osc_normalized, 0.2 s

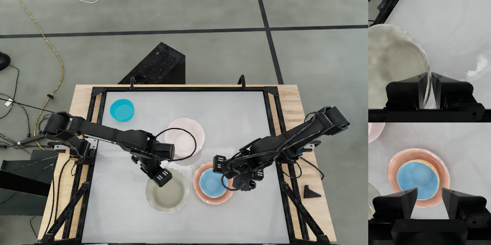R -106 -177 147, -4 23 -97, -14 -97 -22, 41. L -118 124 116, -38 -10 -92, 64 69 -34, 5. Camera -284 -2 1008, 42 0 -91, 0 -100 -1

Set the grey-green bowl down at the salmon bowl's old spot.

[0.189, 0.036, 0.201, 0.059, -0.193, 0.021, -0.06, 0.071, -0.102, 0.149, 0.006, -0.003, 0.147, 1.00]
